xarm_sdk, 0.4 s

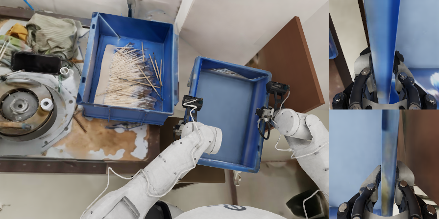R 490 -381 85, 56 -11 -82, -13 -99 5, 14. L 416 -81 24, 42 -13 -90, -16 -98 7, 17. Camera 132 208 850, 39 -22 -89, -1 -97 24
right.set_servo_cartesian([490.5, -380.6, 85.0, 176.8, -34.3, -5.6])
right.set_gripper_position(97)
left.set_servo_cartesian([415.8, -81.1, 23.7, 175.5, -25.6, -7.3])
left.set_gripper_position(121)

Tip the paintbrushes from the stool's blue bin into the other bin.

right.set_servo_cartesian([472.2, -369.6, 25.3, 178.0, -26.4, -4.2])
right.set_gripper_position(0)
left.set_servo_cartesian([376.8, -70.0, -20.0, 177.5, -17.4, -7.3])
left.set_gripper_position(0)
